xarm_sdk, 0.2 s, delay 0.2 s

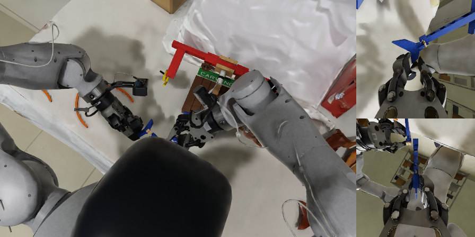R 264 78 228, -63 49 -61, -18 -85 -50, 16. L 240 186 113, -19 -85 -50, -54 -34 77, 16. Camera 122 -30 1221, 19 12 -97, 54 -84 0
right.set_servo_cartesian([263.9, 78.3, 227.7, -140.7, 38.2, 14.9])
right.set_gripper_position(111)
left.set_servo_cartesian([240.1, 185.7, 113.4, 122.8, -23.1, -26.6])
left.set_gripper_position(113)

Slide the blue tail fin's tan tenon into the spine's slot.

right.set_servo_cartesian([263.9, 78.4, 227.7, -140.7, 38.2, 14.9])
right.set_gripper_position(0)
left.set_servo_cartesian([235.9, 176.7, 105.6, 122.1, -23.5, -26.8])
left.set_gripper_position(0)
